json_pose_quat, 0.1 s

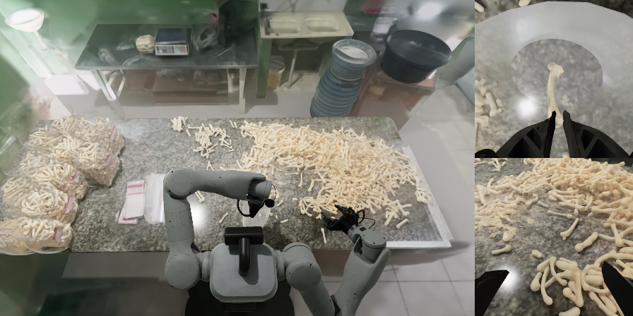R 260 -408 213, 76 30 -58, 37 -93 0, 82. L 289 -72 150, 2 0 -100, -95 31 -2, 11. Camera -129 20 1285, 53 -1 -85, -1 -100 0
{"right": {"position": [0.260, -0.408, 0.213], "rotation": [0.085, -0.872, -0.166, -0.452], "gripper": 0.082}, "left": {"position": [0.289, -0.072, 0.150], "rotation": [0.005, -0.589, 0.808, -0.006], "gripper": 0.011}}

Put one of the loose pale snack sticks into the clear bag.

{"left": {"position": [0.283, -0.072, 0.113], "rotation": [-0.001, -0.588, 0.809, 0.002], "gripper": 0.009}}
